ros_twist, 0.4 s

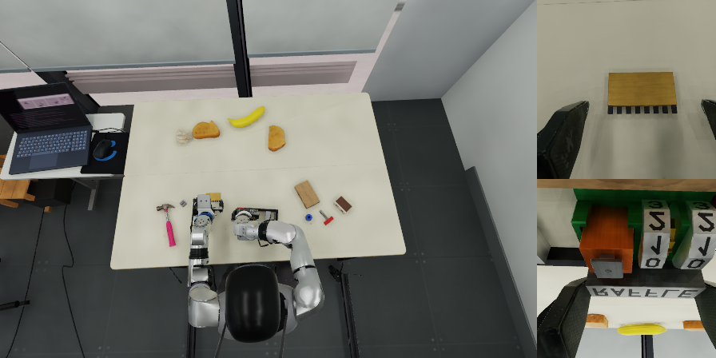R 327 36 41, 51 -7 -86, 13 99 -1, 70. L 380 184 39, 76 -4 -64, -5 -100 0, 81. Camera 68 -35 1104, 35 -2 -94, -7 -100 0

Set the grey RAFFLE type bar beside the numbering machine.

right_twist: {linear: {x: 0.002, y: 0.001, z: 0.002}, angular: {x: -0.01, y: -0.01, z: -0.01}}
right_gripper: {position: 0.060}
left_twist: {linear: {x: 0.000, y: 0.000, z: 0.000}, angular: {x: 0.00, y: 0.00, z: 0.00}}
left_gripper: {position: 0.082}
